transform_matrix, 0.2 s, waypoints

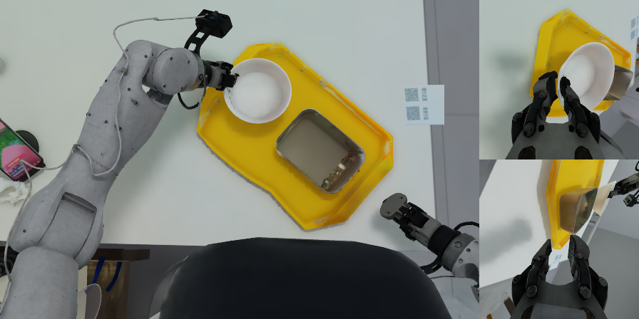R 272 -288 83, 54 62 -57, 37 43 82, 33. L 544 47 89, 24 -51 -82, -40 -83 40, 4. Camera 185 20 1040, 19 0 -98, 3 -100 0
right matrix: -0.754 0.374 0.540 0.272 0.657 0.434 0.616 -0.288 -0.004 0.820 -0.573 0.083; gripper: 0.033
left matrix: 0.883 -0.400 0.244 0.544 -0.232 -0.826 -0.514 0.047 0.407 0.397 -0.822 0.089; gripper: 0.004

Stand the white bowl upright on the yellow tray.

right matrix: -0.754 0.374 0.540 0.272 0.657 0.436 0.616 -0.288 -0.005 0.819 -0.574 0.083; gripper: 0.034
left matrix: 0.883 -0.402 0.242 0.543 -0.236 -0.826 -0.512 0.046 0.406 0.395 -0.824 0.077; gripper: 0.000
